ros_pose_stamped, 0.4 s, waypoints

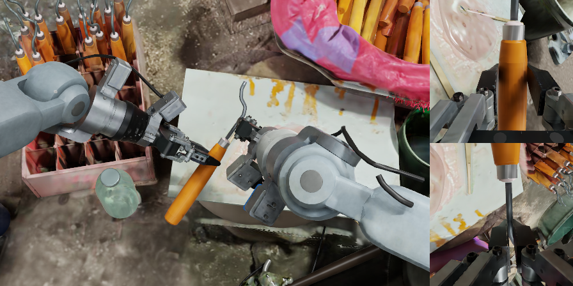R 550 52 380, 60 40 -69, 8 83 56, 5. L 492 91 330, 4 -83 -55, -65 -44 62, 27. Camera 107 9 1203, 43 9 -90, 20 -98 0
right_pose: {position: {x: 0.5501, y: 0.0520, z: 0.3797}, orientation: {x: 0.131, y: 0.910, z: 0.263, w: 0.293}}
right_gripper: {position: 0.0054}
left_pose: {position: {x: 0.4923, y: 0.0911, z: 0.3304}, orientation: {x: 0.830, y: -0.296, z: 0.179, w: 0.436}}
left_gripper: {position: 0.0266}

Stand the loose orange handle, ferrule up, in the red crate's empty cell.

right_pose: {position: {x: 0.5466, y: 0.0525, z: 0.3762}, orientation: {x: 0.136, y: 0.910, z: 0.266, w: 0.288}}
right_gripper: {position: 0.0000}
left_pose: {position: {x: 0.4922, y: 0.0919, z: 0.3299}, orientation: {x: 0.830, y: -0.297, z: 0.179, w: 0.437}}
left_gripper: {position: 0.0000}
